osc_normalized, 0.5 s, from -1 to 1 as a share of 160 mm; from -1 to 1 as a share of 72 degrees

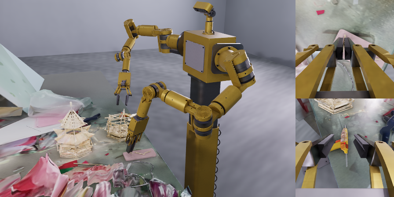R 405 -296 89, 30 60 -74, 90 -44 0, 47. L 517 248 45, 15 -35 -92, -92 -39 0, 3. Camera 937 1679 869, -32 -88 -34, -94 34 0

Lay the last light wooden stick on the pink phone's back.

[0.000, 0.000, 0.000, 0.000, 0.000, 0.000, -0.04, -0.034, 0.015, -0.040, 0.001, 0.000, -0.001, 1.00]
